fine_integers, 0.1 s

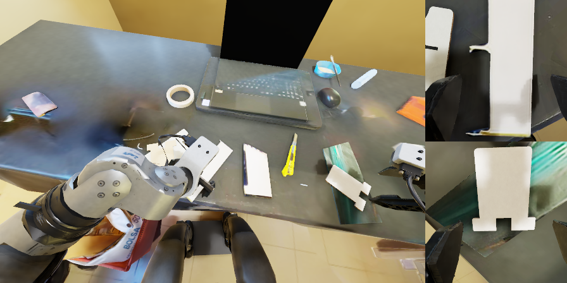R 184 -413 70, 12 13 -98, 69 -72 -1, 79. L 236 18 31, 34 -29 -89, -64 -77 0, 78. Camera 153 3 381, 45 -6 -89, -4 -100 5
18414,-41275,6975,-28355,-11384,-2511,7890,23610,1771,3104,27381,-9959,6446,7824

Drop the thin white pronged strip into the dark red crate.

18417,-41289,6980,-28361,-11381,-2510,7930,23888,705,4139,26932,-10032,6965,7980
